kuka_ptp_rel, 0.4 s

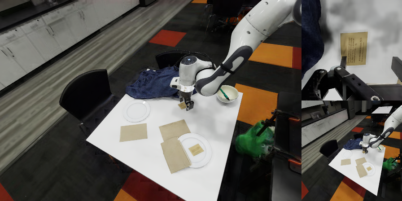R joints -29 60 22 -95 -41 149 -33, 640 -76 39, 2 -3 -100, -78 63 -3, 75. Camera 457 509 791, 40 -53 -75, -87 -48 -12

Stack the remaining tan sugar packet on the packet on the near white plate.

PTP_REL {A1 -0.42, A2 1.11, A3 0.29, A4 2.27, A5 0.88, A6 -1.35, A7 -1.46}
GRIP(75.1)
